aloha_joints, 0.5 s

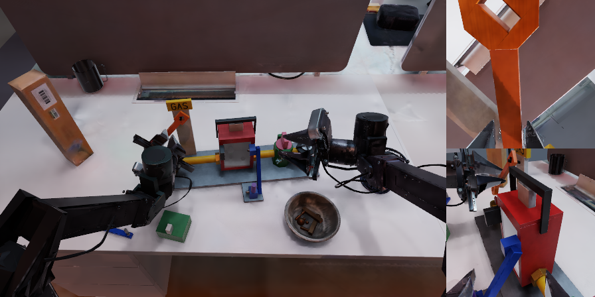R joints 3 108 70 15 -66 -24, 449 -104 171, 29 94 -17, 96 -29 0, 49. L joints -23 104 50 43 -30 -140, 495 199 149, 97 13 -19, 3 73 69, 14. Camera 0 1 707, 63 7 -77, 6 -100 -4
[-0.396, 1.807, 0.881, 0.742, -0.516, -2.450, 0.16, 0.056, 1.884, 1.220, 0.254, -1.157, -0.414, 0.56]

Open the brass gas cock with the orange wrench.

[-0.383, 1.829, 0.904, 0.735, -0.508, -2.444, 0.00, 0.056, 1.884, 1.220, 0.254, -1.157, -0.414, 0.57]
